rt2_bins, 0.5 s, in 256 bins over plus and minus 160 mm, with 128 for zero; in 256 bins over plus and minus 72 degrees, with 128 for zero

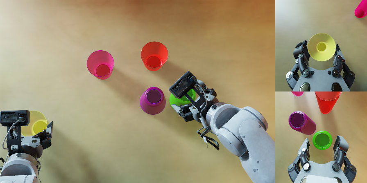R 439 -150 69, 51 43 -75, 65 -76 0, 84. L 376 273 67, 71 0 -70, 0 -100 0, 81. Camera 226 -5 1174, 21 -1 -98, -5 -100 0

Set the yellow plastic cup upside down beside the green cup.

0 125 125 151 138 133 124 77 134 104 161 98 131 130 169
